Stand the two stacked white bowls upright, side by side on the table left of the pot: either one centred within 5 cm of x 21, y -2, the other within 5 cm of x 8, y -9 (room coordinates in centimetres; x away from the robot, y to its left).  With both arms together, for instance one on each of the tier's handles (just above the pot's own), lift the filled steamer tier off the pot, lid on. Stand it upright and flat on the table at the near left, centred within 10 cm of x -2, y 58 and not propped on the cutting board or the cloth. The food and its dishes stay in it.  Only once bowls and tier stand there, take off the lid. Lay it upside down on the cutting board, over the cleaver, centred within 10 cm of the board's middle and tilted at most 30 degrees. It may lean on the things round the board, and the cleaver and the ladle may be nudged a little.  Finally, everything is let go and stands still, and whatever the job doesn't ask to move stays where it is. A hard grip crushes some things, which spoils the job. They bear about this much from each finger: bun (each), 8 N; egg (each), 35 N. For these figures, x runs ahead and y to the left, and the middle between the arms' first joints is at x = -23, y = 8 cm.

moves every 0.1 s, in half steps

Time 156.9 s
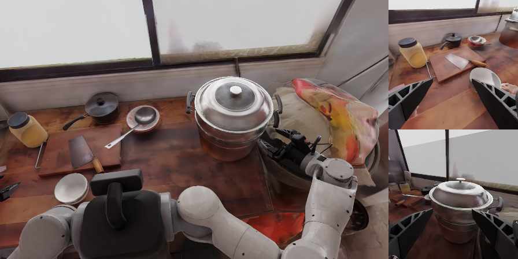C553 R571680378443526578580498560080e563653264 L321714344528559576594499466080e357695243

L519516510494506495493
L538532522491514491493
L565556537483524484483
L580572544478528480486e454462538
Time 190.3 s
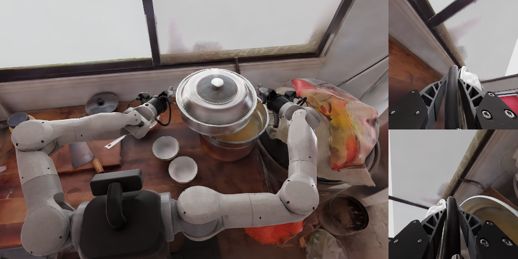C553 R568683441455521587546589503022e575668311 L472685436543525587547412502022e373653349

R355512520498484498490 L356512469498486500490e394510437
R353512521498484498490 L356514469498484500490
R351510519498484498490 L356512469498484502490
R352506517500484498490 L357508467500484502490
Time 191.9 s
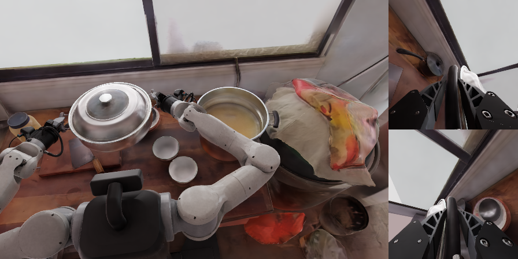C553 R449692439430522567543589516022e557680349 L359693403515525596544412517022e339678264

R353514463502492498490 L360518450500492500490
R353514463502494498490 L359518448500490500490
R354514457504492498490 L361518442498490498490
R354514455504492498490 L364520438498490498490
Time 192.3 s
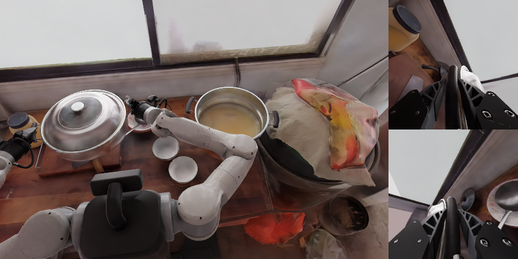C553 R420696431427523564543589517022e541684361 L332697392511525596544412518022e345682254

R359518446504492498490 L369524428500490500490e521524472
R364522436504490498490 L374526417500490500490e523526474
R373528425502490498490 L387530406500490498490
R380532415502490500490 L394532397500488498490
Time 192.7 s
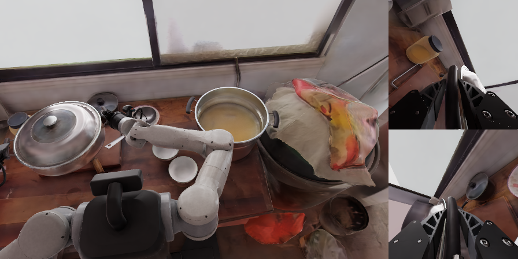C553 R394702418424523560542589520022e522687368 L308703374506525597543412521023e350687248

R393536405502490500490 L407536384500488498490
R402538398504490500490 L416538377500488498490
R415542391504490500490 L431540370498488498490
R423546386502490500490 L439542365498488498490e530484463
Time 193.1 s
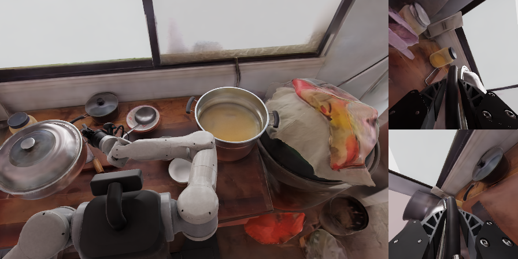C553 R376710398420522556541589523022e506692369 L293712349499525597542412524023e356689241

R434546381502488500490 L450544360500488498490e528474463
R438548375502488500490 L456546357498488498490
R442548376502490500490 L458548355498488496490
R440548373502488500490 L458548357500488496490
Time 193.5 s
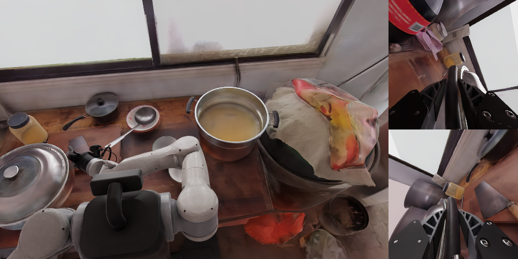C553 R364720375417522550539588526022e494698366 L284721320493525597540412526022e361687236

R445554386502490500490 L461554371500490498490
R452564397500492500490e446560454 L465562386498490498490e483492512
R470574435e475570451 L477574433498494498490
R486586464 L487582469
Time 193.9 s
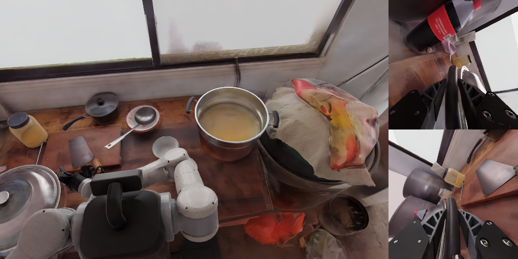C553 R356734360414523546538588527022e485708359 L279736300488525596538412528022e359688238

R497582486 L494578495
R499572490 L496568502
R499548492e509540469 L495544506
R499528492e509534473 L493524505
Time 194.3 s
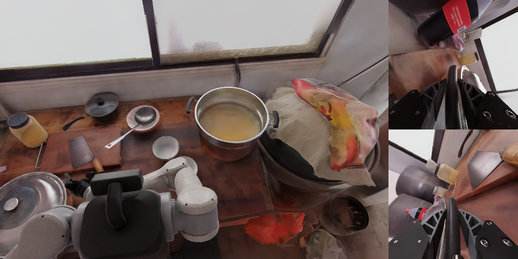C553 R356747359415523547539588527022e485716353 L279749299488526596538412528023e356695245

R499510492502498502521 L493502507502498500520
R501502492502498500521 L495496506500498498520
R499498488502498500516 L500498504498500498516
R498508478 L504504502
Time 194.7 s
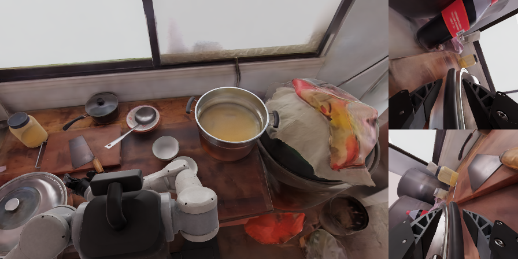C553 R357746361415521548538589528041e486717352 L278748300486524596539412528041e355695245

R498508478 L506506505
R498508478 L506506505
R498506482 L504504502
R497504488
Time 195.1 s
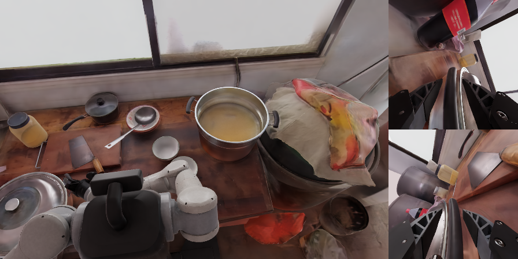C553 R356747359415522547538588528041e486717352 L278748300487525596538412528041e355695245

R499502492
R498500496
hold
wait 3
R518492500 L492488481
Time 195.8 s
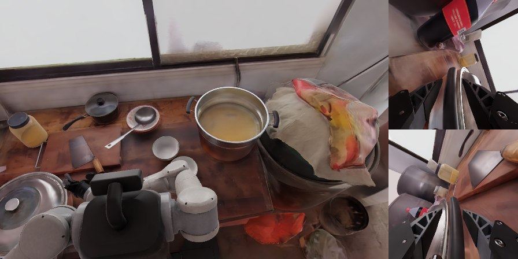C553 R357747358414522546538588528041e487717352 L278748300487525596538412528041e355694245

R536486502 L484478460
R553474511502498498500 L483454466497504510500
R560466518506498497500 L491432487496508518500
R562446526515496491500e563468536 L511418531499514526500
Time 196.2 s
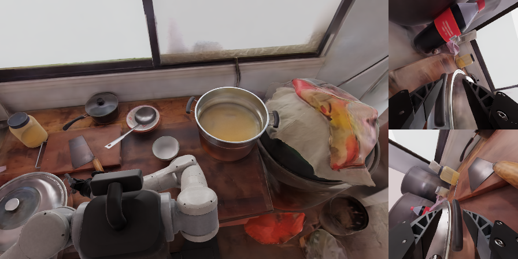C553 R366741358414523545539587531041e495713357 L276737297489525596546416527041e354688244

R559434532520492486500e562454540 L526424561497516532500
R554418540524490484500 L549426569496520540500
R550408543530488483500 L562430567497524546500
R546400545534486481505 L576452548497528550511e557512457
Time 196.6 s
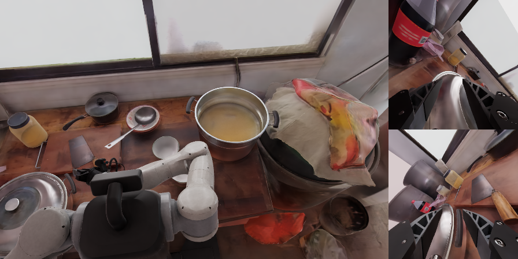C553 R376726363413527540546574549042e506700366 L287725310497527596573435521044e362682234

R548400545534486481505 L585468535497528554511e562528462
R548398547534488481505 L586476521500526556516
R548400547532488481500 L593490511499528554511
R546402543532488483500 L592500501497526552514e567520471
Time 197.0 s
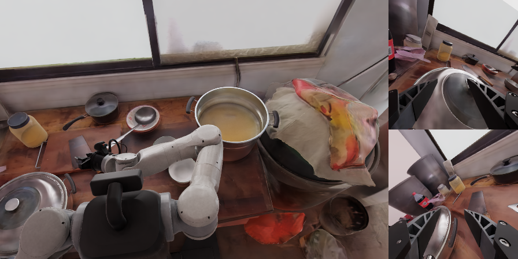C553 R385707369412532536548554569048e515682371 L305723313505531595595470505063e374685227

R546406543532488483500 L592502501495526554510e571528475
R535424534523492486500 L576496506500522544511
R527438531519496492500 L562496504501518534506
R515468516510498497500 L532498501500510518500
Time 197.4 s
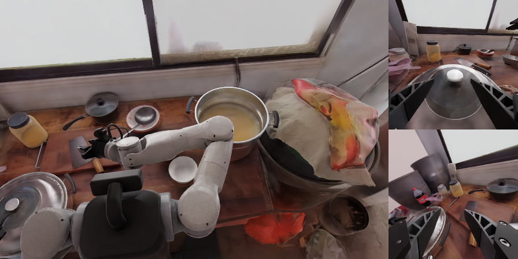C553 R391695375413534536548538579048e523670371 L319723314509534593600498491075e385688223

R507484509 L510496499
R502496502
R502498502 Le504510502
R502498502 Le504510502
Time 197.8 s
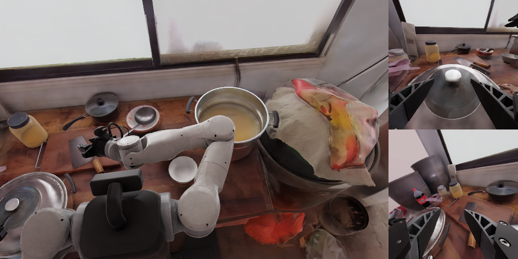C553 R391694375413534536548538580048e523669371 L320723314509535593600499490075e386688223

R502498502
hold
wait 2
L504512521
L506522539
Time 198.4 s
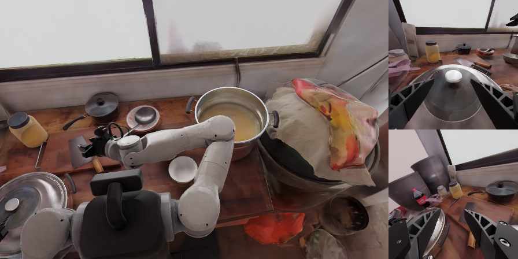C553 R392694375413533536548538579048e524669371 L320724316509535593600500491075e386690223

L511528551500502500495
L511530553500502500495
L511528551500500498495e490532515
L511526549e490532515
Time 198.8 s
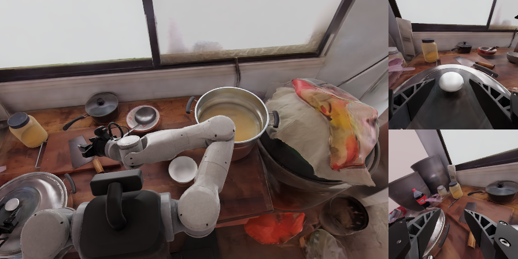C553 R392694375413533536548538579048e524669371 L322730326509535593600500491070e384694226

L507512531502500500460
L505504511500502500460
L502500502500502500460
L502500502500502500460
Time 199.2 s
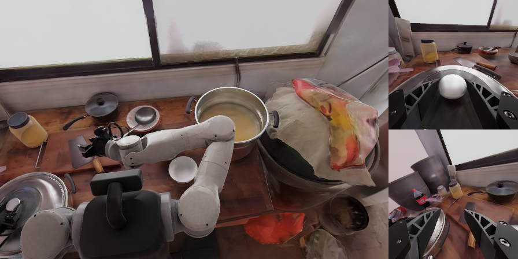C553 R392694375413533536548538579048e524669371 L322731328509534593600500491051e383696227

L502500500500500500460
L502500500500500500460
L502484500
L502468502
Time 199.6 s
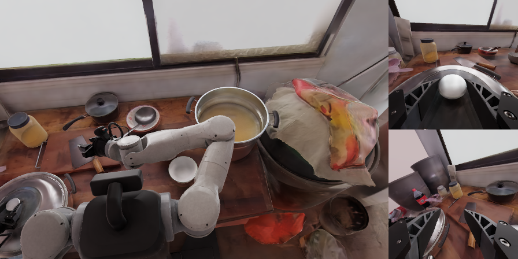C553 R392694375413533536548538579048e524669371 L323729328509535593600499491051e383696226

L500450502
L498442500
L498444500
L498452500
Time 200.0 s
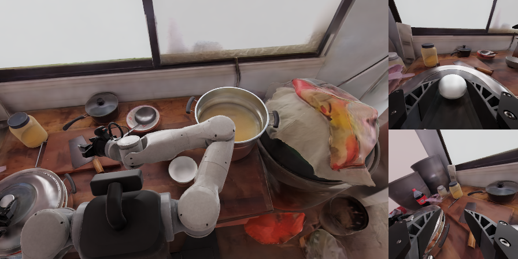C553 R392694375413533536548538579048e524669371 L323720328509535593600499491051e383693225

L498472500
L498486502
L498494502
L498494502
L498494502
L498494502
